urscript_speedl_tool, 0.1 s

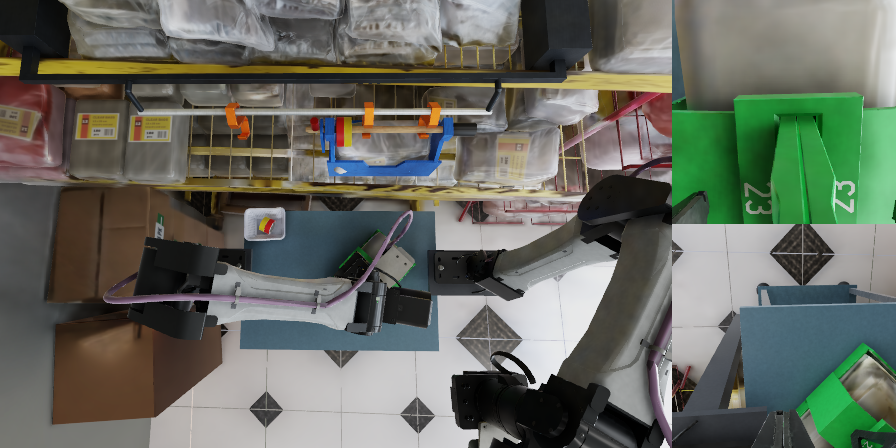R 195 561 -193, -10 98 -17, -100 -10 1, 0. L 60 715 -29, 13 98 14, 72 0 -69, 75. Camera 775, -2 99 13, 100 2 0

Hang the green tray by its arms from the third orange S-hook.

speedl(in_tool([0.000, 0.000, 0.000, 0.00, 0.00, 0.00]), a=5) # right
rq_move(255) # right
speedl(in_tool([0.022, -0.004, -0.145, 0.00, 0.00, 0.00]), a=5) # left
rq_move(11) # left
